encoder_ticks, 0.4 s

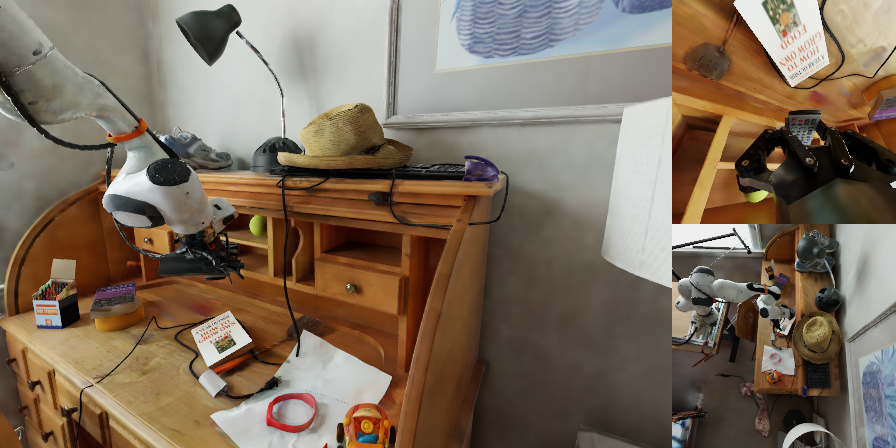R joints -31 26 37 -120 57 168 -97, 682 69 179, 49 42 -76, -65 76 0, 50. Camera 238 -663 464, 77 61 -20, 62 -79 0
1700,2347,2468,687,2697,3963,949,50

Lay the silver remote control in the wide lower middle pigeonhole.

1558,2501,2642,789,2875,3998,666,9
